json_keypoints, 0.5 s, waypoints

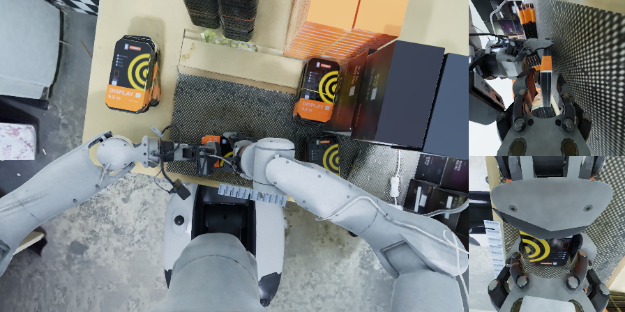R 293 -22 25, 2 37 -93, 100 -1 1, 93. L 295 23 53, -1 -93 -35, 2 35 -93, 39. Camera 358 -30 717, -11 0 -99, 2 -100 0
{"right": {"points": [291.1, -66.0, 136.8, 236.6, -21.1, 24.5, 349.9, -22.6, 26.0]}, "left": {"points": [296.3, 134.7, 95.7, 295.5, 32.9, 25.7, 294.5, 12.1, 80.6]}}

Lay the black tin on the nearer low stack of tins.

{"right": {"points": [291.7, -75.4, 147.3, 244.0, -37.2, 33.6, 338.6, -29.5, 36.2]}, "left": {"points": [297.8, 195.7, 128.5, 297.0, 94.2, 57.8, 295.9, 72.9, 113.9]}}
